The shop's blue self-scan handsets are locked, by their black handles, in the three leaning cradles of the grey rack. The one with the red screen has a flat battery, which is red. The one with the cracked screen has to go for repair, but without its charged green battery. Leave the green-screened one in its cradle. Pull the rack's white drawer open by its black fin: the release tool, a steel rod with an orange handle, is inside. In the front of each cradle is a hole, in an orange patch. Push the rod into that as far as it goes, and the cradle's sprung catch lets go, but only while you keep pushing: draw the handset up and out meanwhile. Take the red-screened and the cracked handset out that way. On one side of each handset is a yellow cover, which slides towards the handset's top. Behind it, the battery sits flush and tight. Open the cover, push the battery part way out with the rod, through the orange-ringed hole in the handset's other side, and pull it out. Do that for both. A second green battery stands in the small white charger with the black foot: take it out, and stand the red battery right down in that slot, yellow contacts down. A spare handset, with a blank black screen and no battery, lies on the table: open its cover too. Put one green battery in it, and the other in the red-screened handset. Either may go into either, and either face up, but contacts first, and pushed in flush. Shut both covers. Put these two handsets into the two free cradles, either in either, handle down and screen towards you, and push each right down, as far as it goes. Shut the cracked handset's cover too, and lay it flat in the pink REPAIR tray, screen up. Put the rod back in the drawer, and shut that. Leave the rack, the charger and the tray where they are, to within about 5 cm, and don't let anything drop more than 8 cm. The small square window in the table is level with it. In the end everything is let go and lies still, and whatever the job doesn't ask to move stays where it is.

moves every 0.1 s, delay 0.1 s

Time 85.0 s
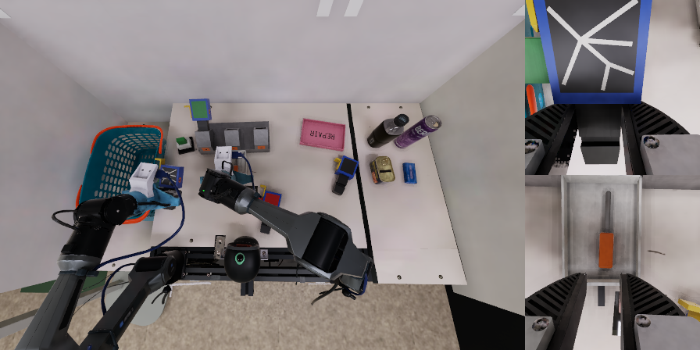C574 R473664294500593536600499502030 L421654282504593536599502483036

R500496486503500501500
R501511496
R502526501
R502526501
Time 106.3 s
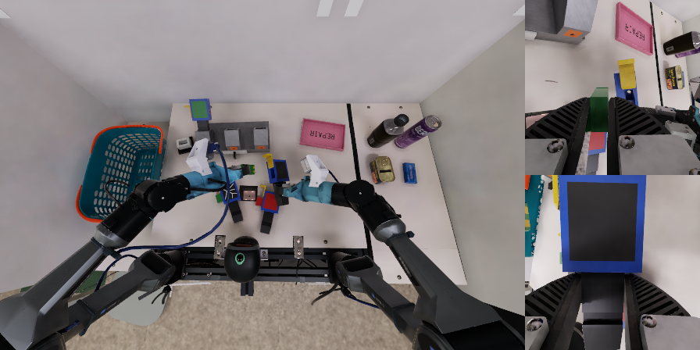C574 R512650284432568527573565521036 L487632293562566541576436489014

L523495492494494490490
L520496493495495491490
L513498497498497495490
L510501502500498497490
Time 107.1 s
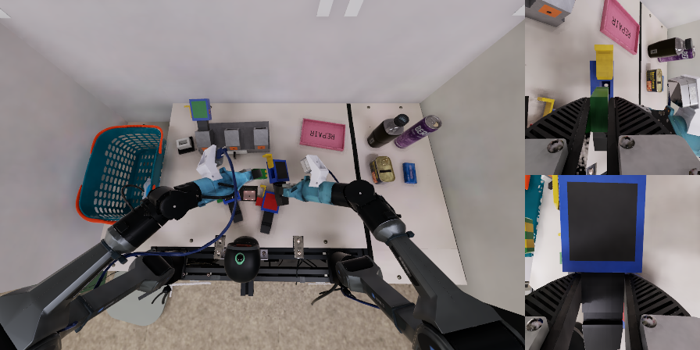C574 R512650284432568527573565521036 L495631289567562541568427499014

L510508505
L509507505
L506505504
L504503504
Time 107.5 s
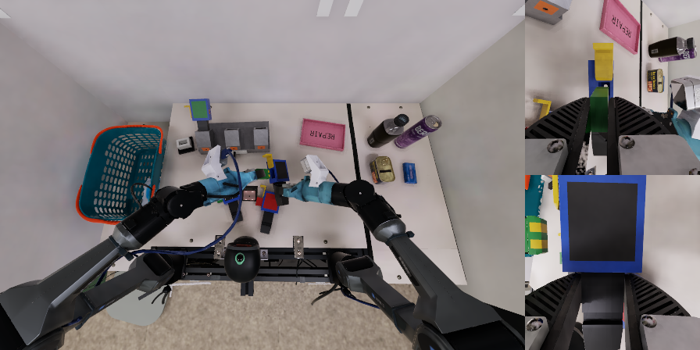C574 R512650284432568527573565521036 L498633290567562541568427500014

L503502503
L503502503
L503502503
L503502503
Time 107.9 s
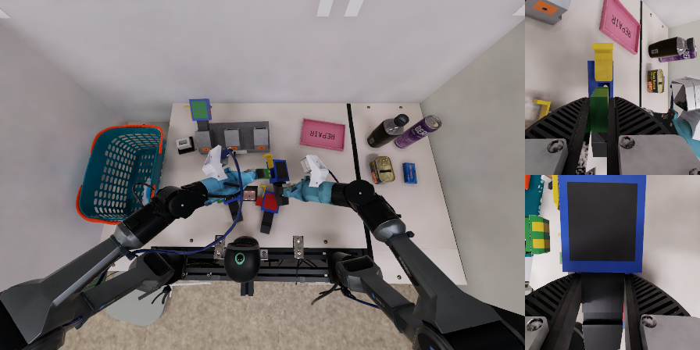C574 R512650284432568527573565521036 L498634290567562541568427499014

L502501502
hold
hold
hold
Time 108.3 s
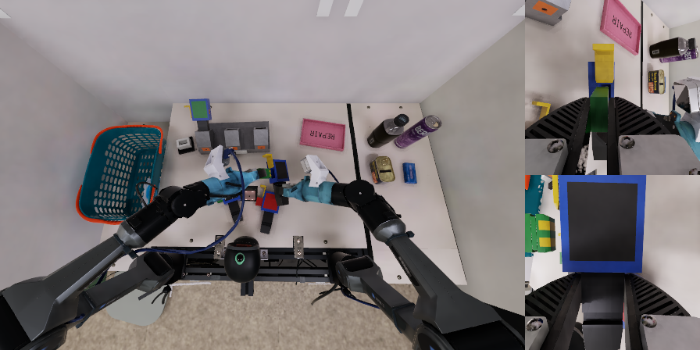C574 R512650284432568527573565521036 L498634291567562541568427499014

R497498499499501500490
R494495499499502500490
R496496500
R499497501
R502498502
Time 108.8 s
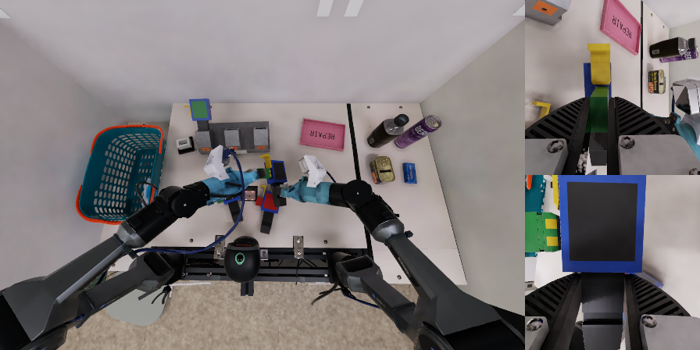C574 R510649283431568525572566518036 L498634291567562541568427499014

R503498503
R503498503
R503498503
R502498503
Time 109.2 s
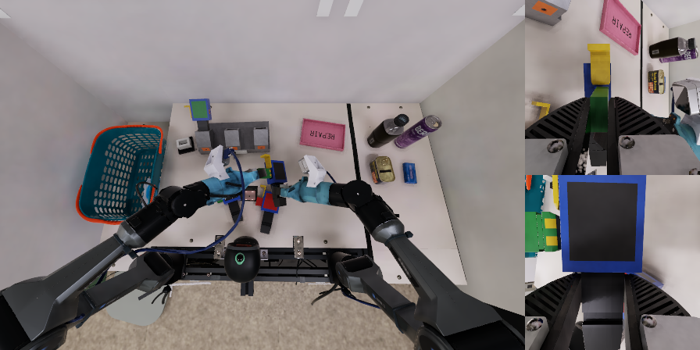C574 R511649283432568526573566518036 L498634291567562541568427499014

R501499502
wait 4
R499499499
R497497499500500501490
R496496499500499502490
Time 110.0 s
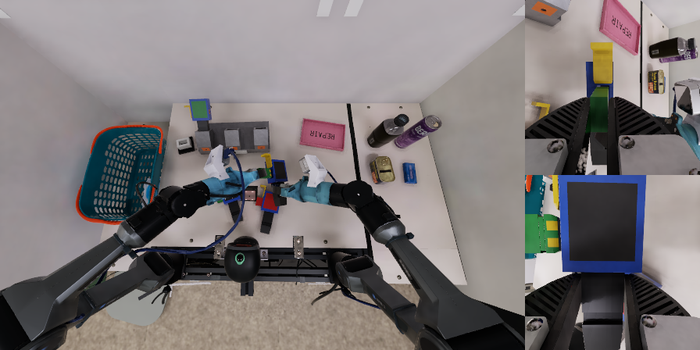C574 R511649283432568527573566519036 L498634291567562541568427499014

R495496499
R495495499
R494495500501499502490
R496496500
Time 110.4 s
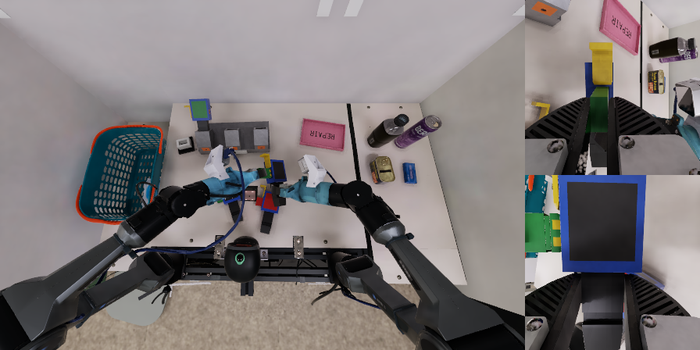C574 R510648283432568527573566520036 L498634291567562541568427499014

R497497500
R498497500
R498498501
R498498501
R498498501
R498499500
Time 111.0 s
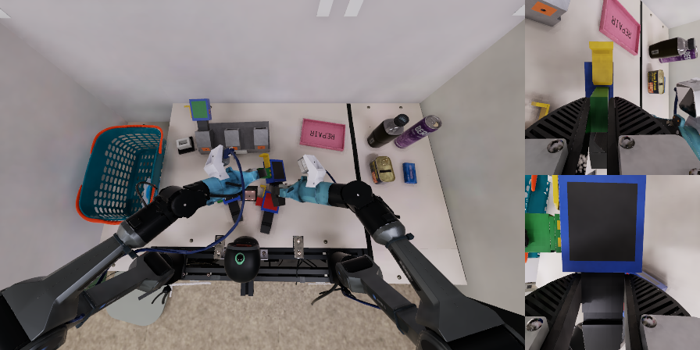C574 R509647283431567527572566520036 L498634291567562541568427499014

hold
hold
hold
hold
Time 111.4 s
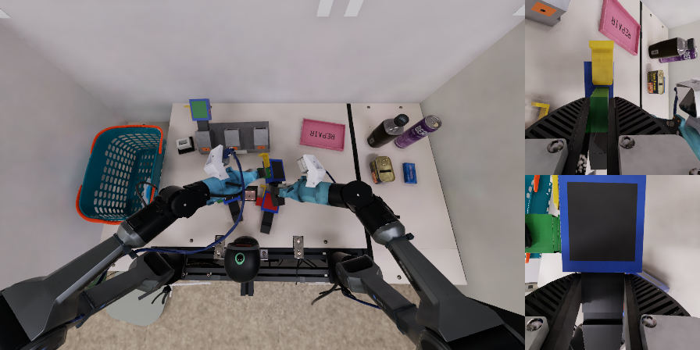C574 R509647283430567527572567520036 L499634291567562541568427499014

L504504501
L508507503
L512509504
L513510504499499501490
L509506503
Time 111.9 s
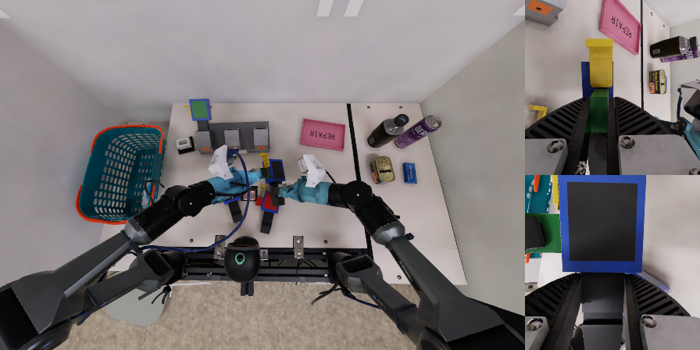C574 R509647283430567527572567520036 L501636291567562541569428498014

L504502502
L501500501500499499514
L500499500500500499508
L500499500500500499506
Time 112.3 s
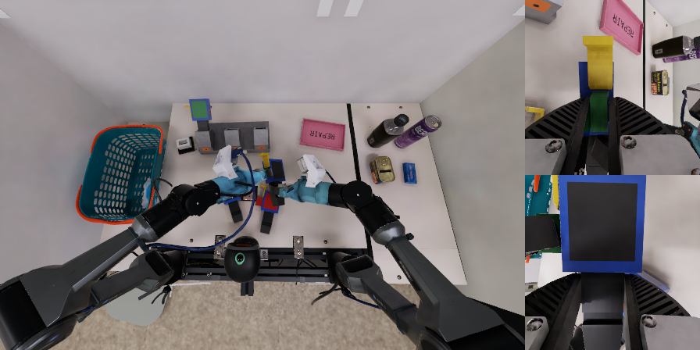C574 R509647283430567527572567520036 L503637292566563542569428498023

hold
hold
hold
L492495498495504500500
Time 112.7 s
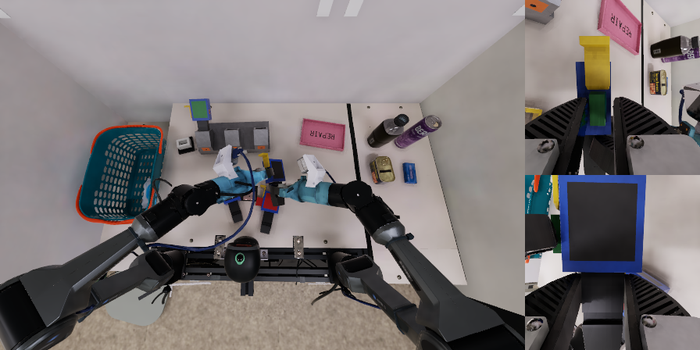C574 R509647283430567527572567520036 L503637292567562541569428498022

L486490496491509501500
L483485493489514501500
L484481491488515500500
L490486491492512499500
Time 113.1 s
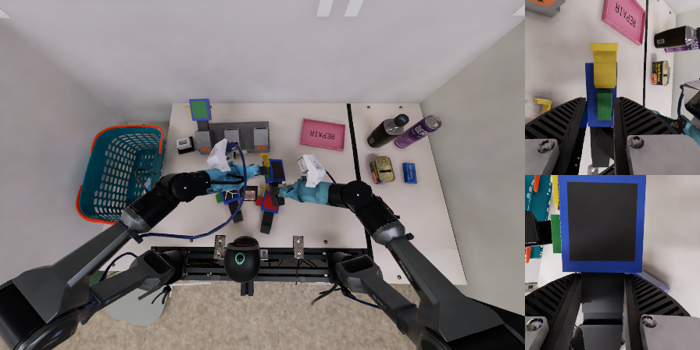C574 R509647283430567527572567520036 L499634292569566530570428499022

L495493493495507500500
L499499495497504500500
L500499497
L500499499499501500477
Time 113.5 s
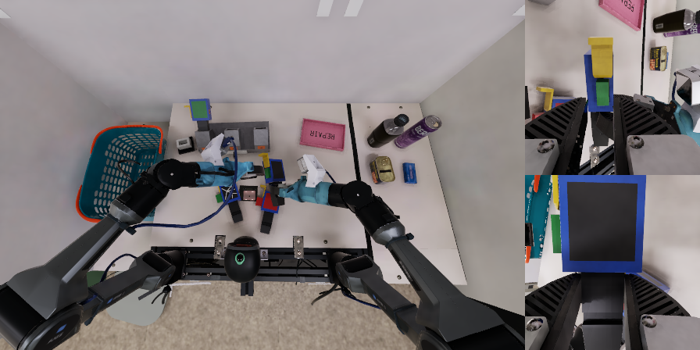C574 R509647283430567527572567520036 L496632290571568521569428498022

L501499500499501500477
L501499500499500500490
hold
hold
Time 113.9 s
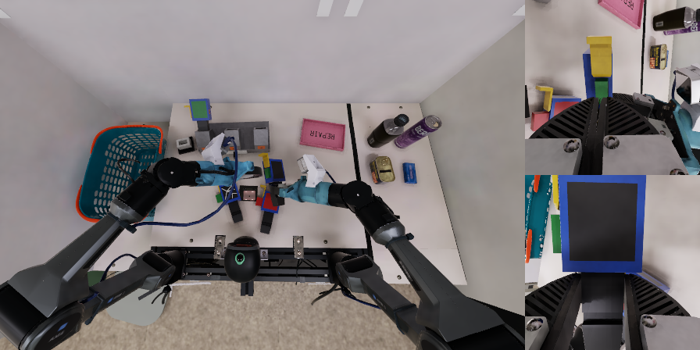C574 R509647283430567527572567520036 L497632290571568520569428498000

hold
L505504501
L510508502
L514513504
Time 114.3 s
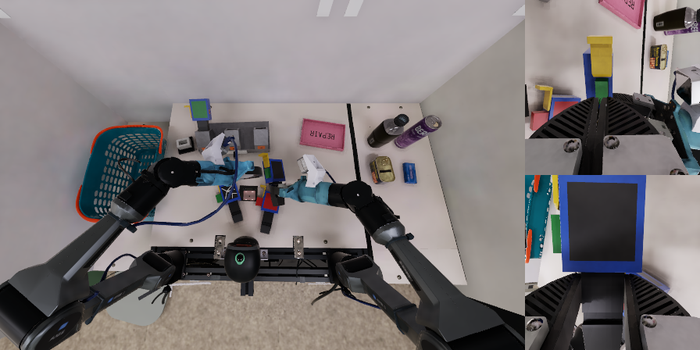C574 R509647283430567527572567520036 L497632290571568519570428499000

L517514504
L518514505
L518515505
L513510503
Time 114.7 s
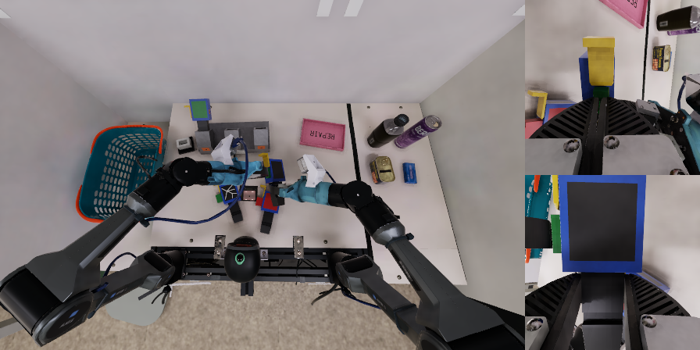C574 R509647283430567527572567520036 L502637291570568519570428499000

L507505502
L488488498
R499498499 L472474496
R499498499 L475476495
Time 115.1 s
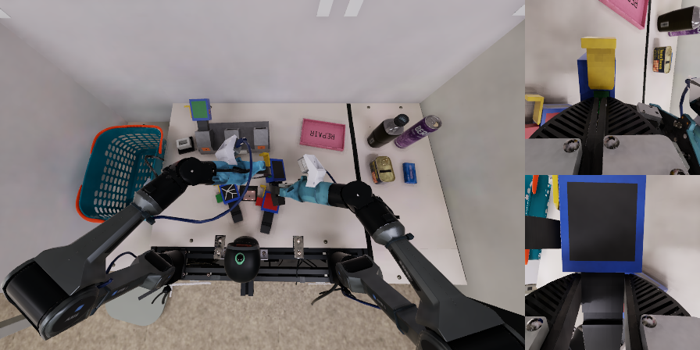C574 R509647283431567528572566520036 L502637292571568519569428500000

L485484497
L495493498
L498497499
L499496499
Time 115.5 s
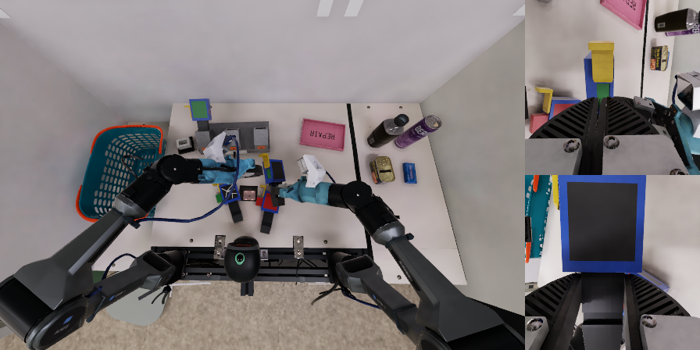C574 R509647283430567527572567520036 L497633291571568519569428500000

L499496499
L499497499
L500498499
hold
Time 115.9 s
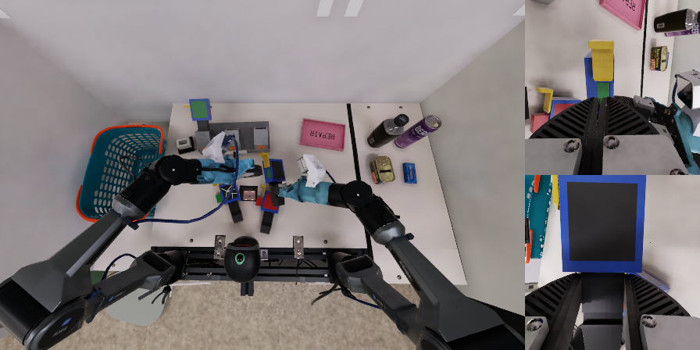C574 R509647283430567527572567520036 L497632291571568520569428499000

hold
hold
L497498515
L495495529
L494495536
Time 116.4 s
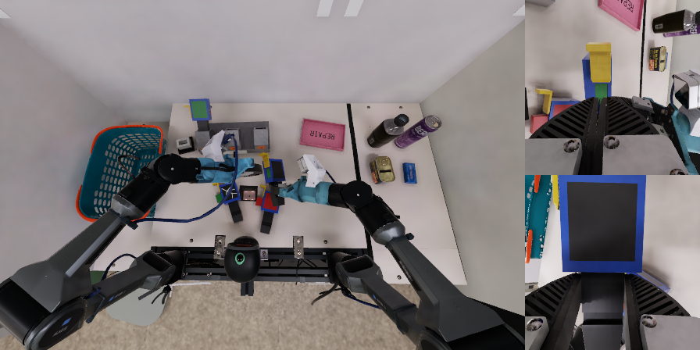C574 R509647283430567527572567520036 L496630295571567520569428498000

L493497539500501500500
L493498539
L494499534
L497501521
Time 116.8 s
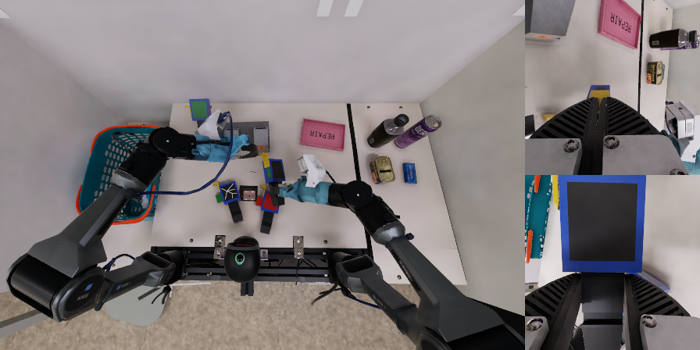C574 R509647283430567527572567520036 L494628307571567521569428498000

L499503510
L511513505
L522522504
L519519504
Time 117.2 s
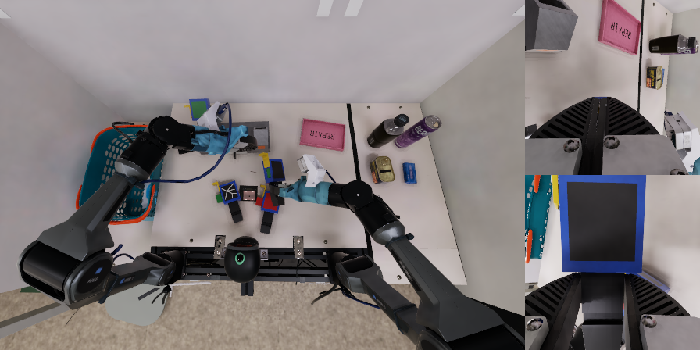C574 R509647283430567527572567520036 L495629311571567520569428498000

L514513503
L508508502
L506507493
L507508484
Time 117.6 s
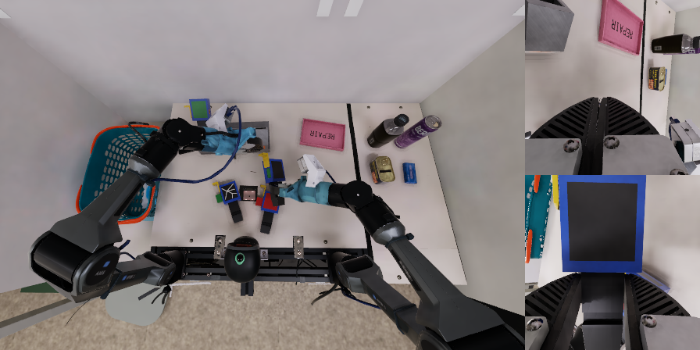C574 R509647283430567527572567520036 L498632311571568520570428497000

L507509478
L507505479
L506503482
L505502488
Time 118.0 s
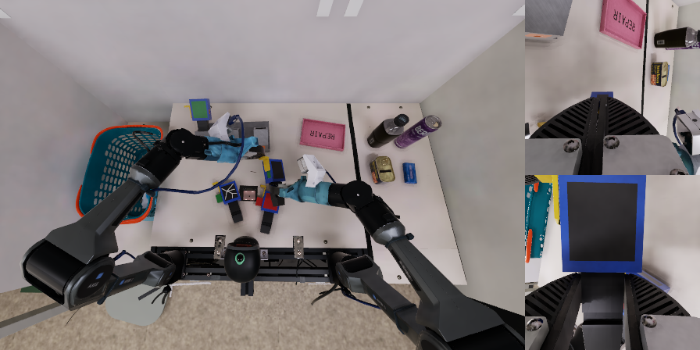C574 R509647283430567527572567520036 L499634306570568520570429498000

L505503489
L505503490
L505503488
L504503488
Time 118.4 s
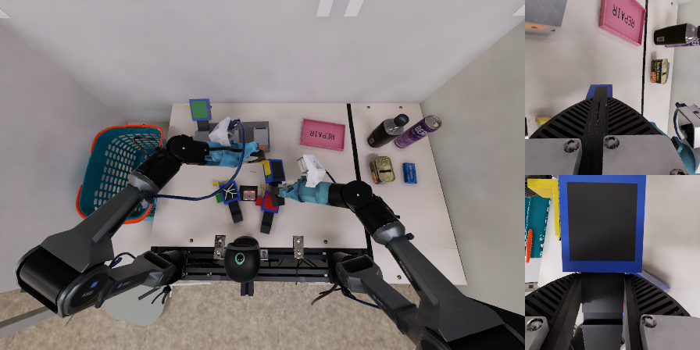C574 R509647283430567527572567520036 L500634303570568520570428497000

L504504488
L504503489
L504503492
L504502494
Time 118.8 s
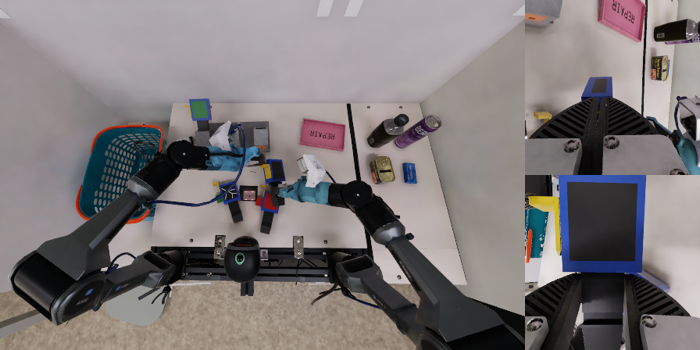C574 R509647283430567527572567520036 L500634300571568520570428497000

L503502496
L503502496
L503502496
L503502497
L502502497
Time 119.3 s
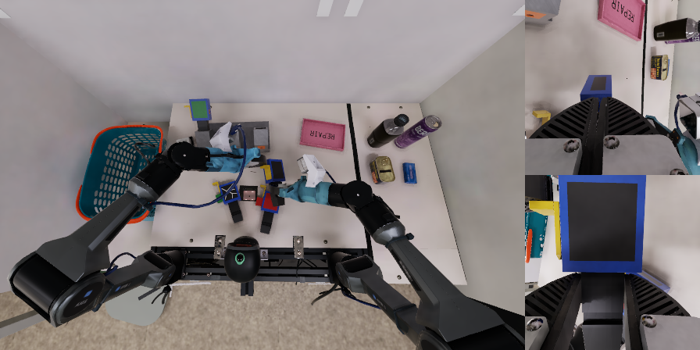C574 R509647283430567527572567520036 L500635300571568520570428497000

L501502498
L501502498
L501501498
L501501498
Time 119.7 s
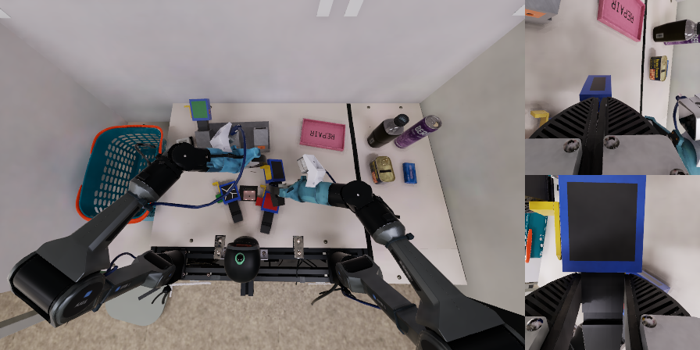C574 R509647283430567527572567520036 L501635300571567521569428498000

L501501498
L501501498
L501501498
L501501498
L500501498
hold
L489491500
L477482502
L469474504
L465468506
L466477510498492499540
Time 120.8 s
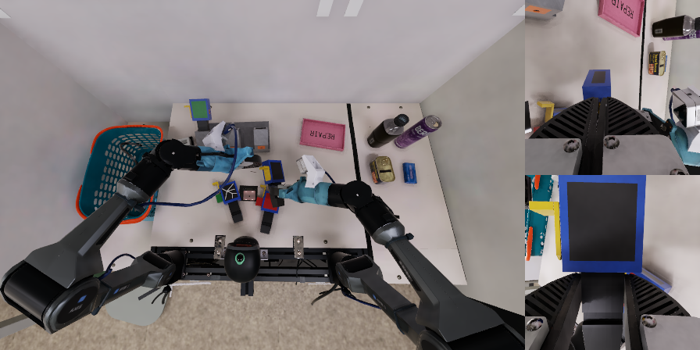C574 R508647282430567526571567521036 L496630298572568517569427498000

L468488514494485497540
L469497516491480495539
L469502515490479494520
R494497513501498494490 L471502514490479494507
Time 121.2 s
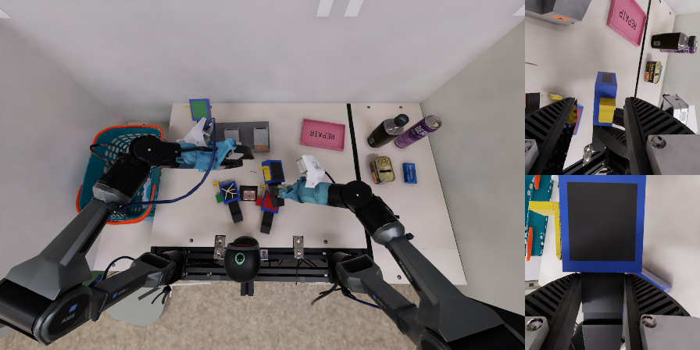C574 R508647282430567526571567521036 L487627300571567521566426512045

R487494526503496488490 L473500515491479494500
R486495526503495487490 L478498515494483495500
R485497527504495485490 L478499515494483495500
R484498529504495483490 L476499515493483495500
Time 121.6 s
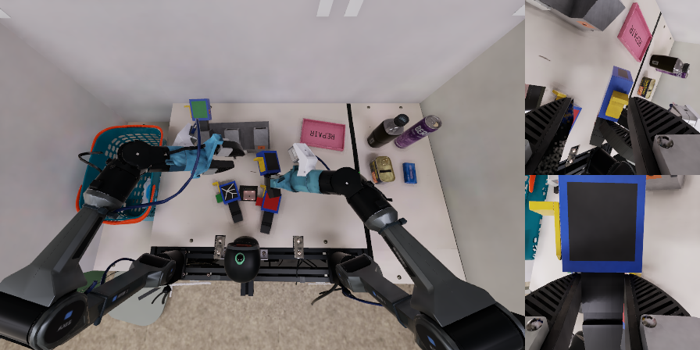C574 R505644290436572526577559525036 L480629301570566525558425532049

R486498525503496485490 L478499514494484496500
R486496528506499485490 L477499513494484496500
R485496529508500485490 L476499513494483495500
R486496527508501487490 L477499513494484495500
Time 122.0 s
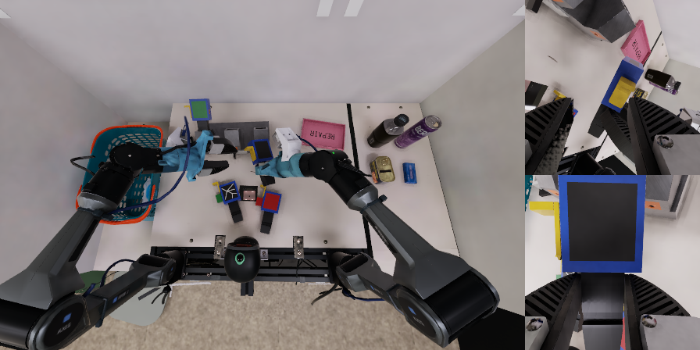C574 R499642300448581527584544530036 L475630302569566529550427547049

R486494531510503487490 L477499514494483495500
R484493534511504486490 L475500514494482494500
R487494529510504488490 L477499513495484495500
R486492531513505489490 L476499513495483494500
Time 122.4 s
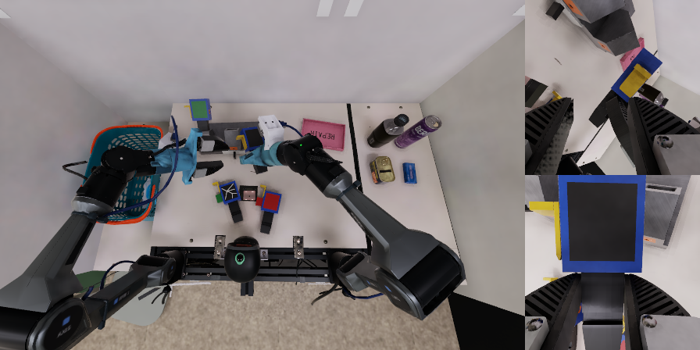C574 R493640311462585537591527531036 L469631304568565534537430561049

R485491534515507490490 L474499513494482494500
R488491529514506492490 L477499512495484495500
R486489531515507493490 L476500513494483494500
R484487535518508492490 L473500513493481493500
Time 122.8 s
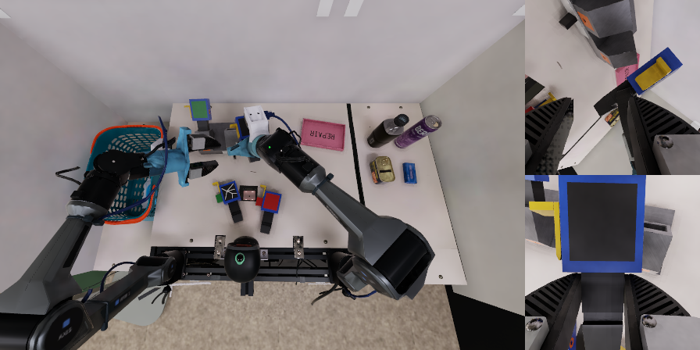C574 R489638319472583548595516528036 L465631305566564538525433570049

R487489529514507494490 L477500512495484495500
R486487530517507496490 L475500512495483495500
R484485532519507497490 L473500513494482494500
R482483538522510498490 L469501514492479492500
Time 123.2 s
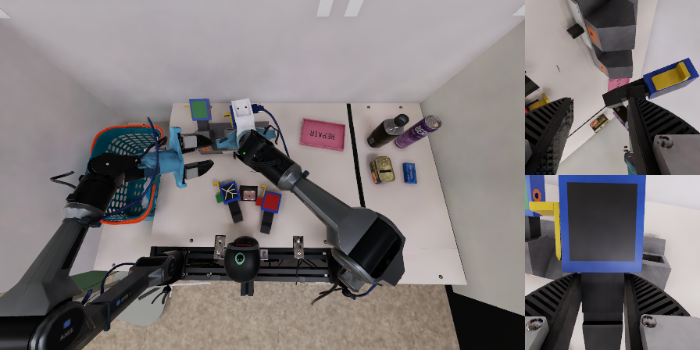C574 R484636329484575564598505519036 L459632307564564543508439579049

R480481540524510498490 L467501514492478491500
R478482540525509499490 L467502513492477490500
R479483539525509499490 L466502513492477490500
R480487539526508500490 L466502513492477490500
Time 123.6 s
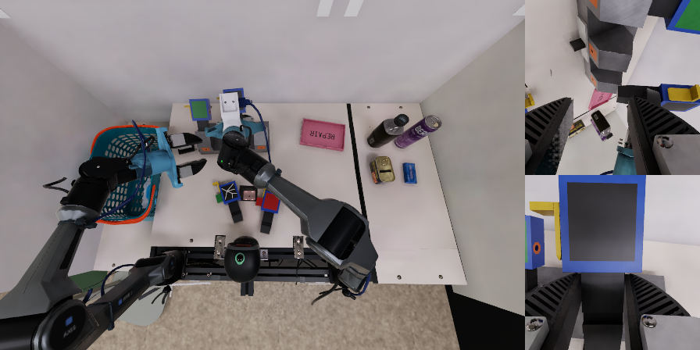C574 R478634341492561579600501509036 L452634309561563549487447584049

R481489538526507501490 L466502513492478490500
R487502528517505501490 L469501511494480491500
R493511518508502500490 L473501510495483493500
R496515510502500499490 L477501509496486494500
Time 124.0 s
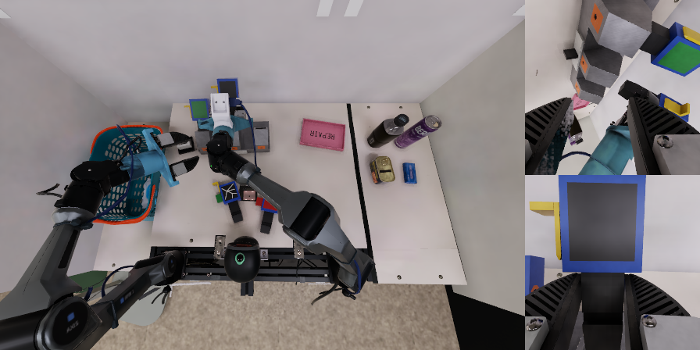C574 R473638352499544590600501501036 L444635312557561555464459583049

R497512507501499499490 L480500508497488495500
R498506507501499499490 L483501507498490497500
R500499506 L482502507497489497500
R501495505 L480502508496488496500
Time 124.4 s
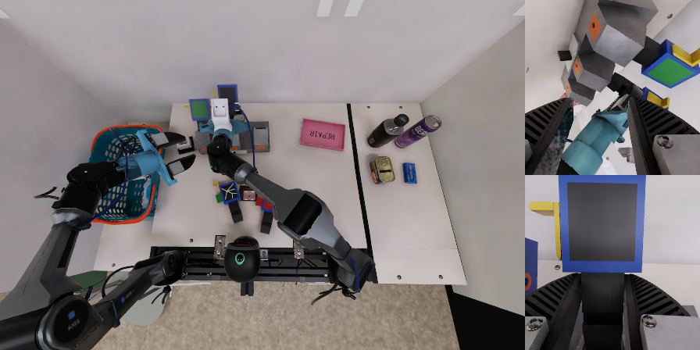C574 R472644353498546589600500502036 L441635313555561557456463582049

R501493504503500499490 L479502508496488496500
R501492504503500499490 L479502507497489496500
R501493504 L480502507497490497500
R500494501503499499490 L484502506498492498500
